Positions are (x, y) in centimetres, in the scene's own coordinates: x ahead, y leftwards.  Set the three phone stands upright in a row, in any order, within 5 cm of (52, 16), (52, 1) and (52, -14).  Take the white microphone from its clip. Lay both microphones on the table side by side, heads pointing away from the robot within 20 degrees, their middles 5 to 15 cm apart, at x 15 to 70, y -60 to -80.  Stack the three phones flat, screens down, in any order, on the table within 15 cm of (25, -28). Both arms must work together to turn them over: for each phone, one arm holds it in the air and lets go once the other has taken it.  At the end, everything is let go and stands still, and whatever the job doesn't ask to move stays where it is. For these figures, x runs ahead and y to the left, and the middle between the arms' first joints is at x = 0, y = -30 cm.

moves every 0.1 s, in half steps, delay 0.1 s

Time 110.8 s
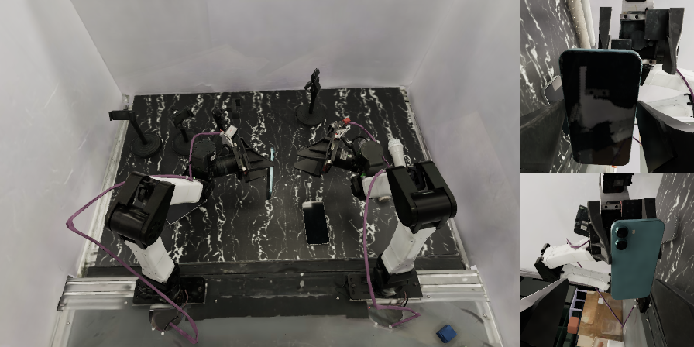C559 R519691374405494532499599516090 L501699375593511536517403484071

R478476478515510504500 L507400505522494476490
R477478485514508502500 L509406500522496478490
R480482487513508503500 L510408497523498479490
R486482489512508501500 L509412496524500481490
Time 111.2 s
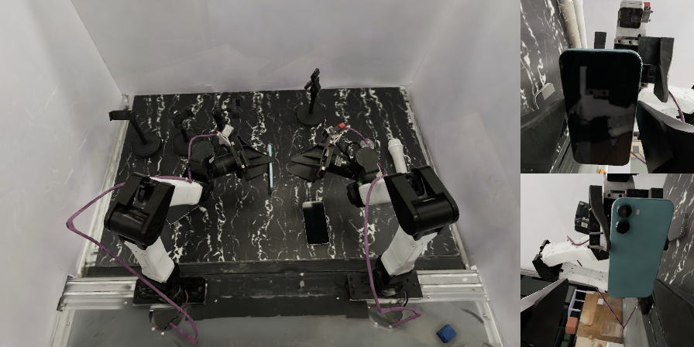C559 R514690370406493532498598518090 L501697376591508540514402488071

R491484491510508502500 L509412496525500483490
R490484494510508502500 L511412495528502484490
R487486497509508500500 L511414495528502484490
R486488498509506500500 L510416493528504484490
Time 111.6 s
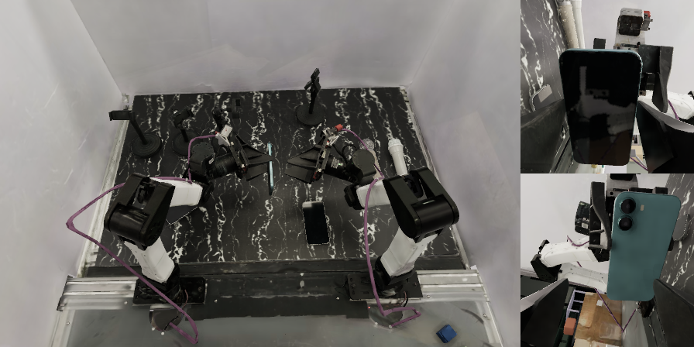C559 R512689369406492533498598519090 L501696377591507542513401489071

R491488500509506500500 L510416493529504486490
R498486501507506501500 L510424493527504487490
R502486504507506501500 L507440496521504489490
R504486503507506501500 L505462502514502493490
